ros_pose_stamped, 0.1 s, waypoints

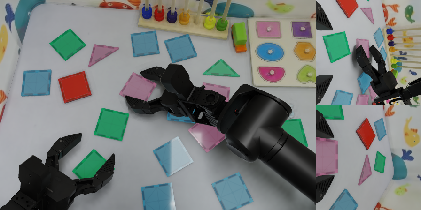R 474 132 14, 33 78 -53, 92 -39 0, 74. L 295 197 60, 76 -37 -53, -43 -90 0, 87. Camera 159 41 752, 34 4 -94, 10 -99 0
right_pose: {position: {x: 0.4741, y: 0.1316, z: 0.0138}, orientation: {x: -0.729, y: -0.484, z: -0.403, w: 0.269}}
right_gripper: {position: 0.0742}
left_pose: {position: {x: 0.2945, y: 0.1973, z: 0.0601}, orientation: {x: 0.854, y: -0.195, z: 0.470, w: 0.107}}
left_gripper: {position: 0.0874}

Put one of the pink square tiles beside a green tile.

right_pose: {position: {x: 0.4754, y: 0.1310, z: 0.0252}, orientation: {x: -0.729, y: -0.479, z: -0.407, w: 0.269}}
right_gripper: {position: 0.0647}
left_pose: {position: {x: 0.2952, y: 0.1972, z: 0.0602}, orientation: {x: 0.854, y: -0.195, z: 0.470, w: 0.108}}
left_gripper: {position: 0.0876}
